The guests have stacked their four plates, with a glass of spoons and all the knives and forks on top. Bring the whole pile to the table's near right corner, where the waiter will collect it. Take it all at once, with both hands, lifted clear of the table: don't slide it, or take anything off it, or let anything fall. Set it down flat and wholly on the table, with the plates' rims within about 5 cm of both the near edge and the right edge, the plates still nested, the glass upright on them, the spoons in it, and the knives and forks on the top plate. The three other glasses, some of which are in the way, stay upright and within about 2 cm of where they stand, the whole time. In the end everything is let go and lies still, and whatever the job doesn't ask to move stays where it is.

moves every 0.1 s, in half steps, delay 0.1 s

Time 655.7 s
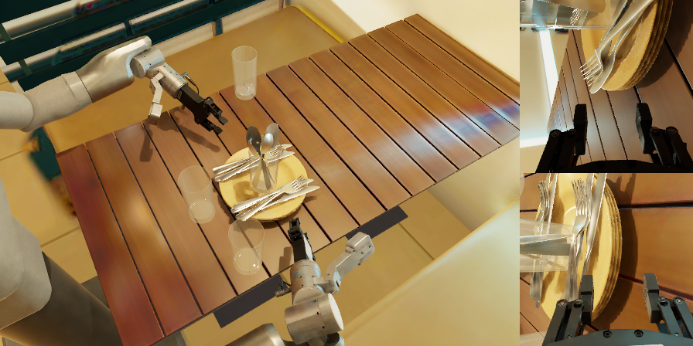C556 R521693345502550586543578454037e452665250 L476691417574534441463593507036e363665411

R502520518502494520500 L504536496536528501500e523412560
R505512510501498512500 L502526498524518502500e521442534
R503510508501498510500 L504516500518514500500
R499510510503498514500e525472508 L504514498520516498500
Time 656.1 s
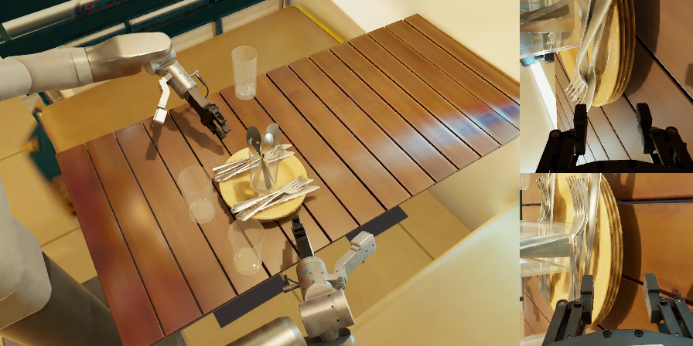C556 R521697348493549587535583456037e457660252 L477696415565545439467589530036e366651422

R499510510501498512500e525470508 L507506493516514499500
R502514504496498504500 L507506493508508499500
R502510506 L505508494e513480507
R501510508 L505512494502502500500e509478509
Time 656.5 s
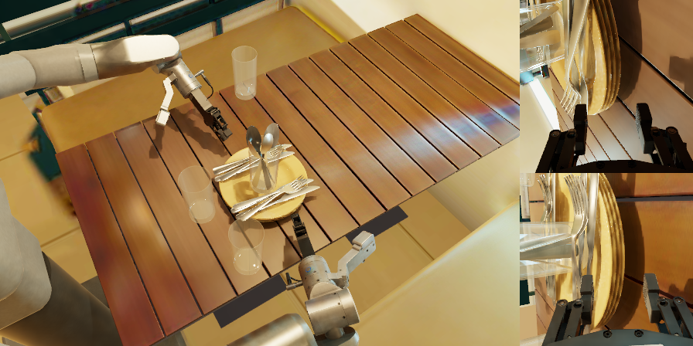C556 R521699350489547587530585458037e461656254 L479698414561549437471587539036e369648423

R499510508500500502500e510486499 L502514500506502501500
R499506506e512482495 L502510500
R502508496
R504502496
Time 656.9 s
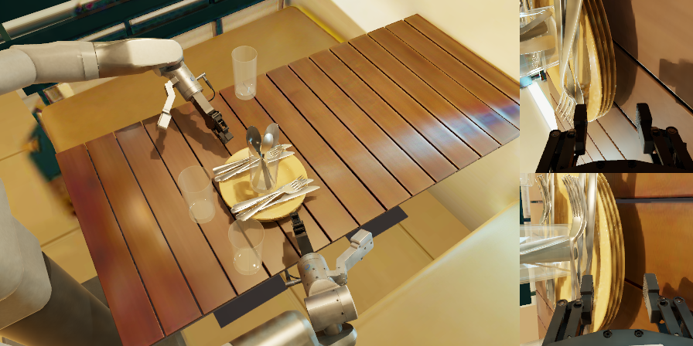C556 R520700352488547588529586458037e462655254 L479700414560551438470586542036e370646423

hold
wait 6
R498504504 L504504496
R497508508 L505508494
R492516521 L513514485
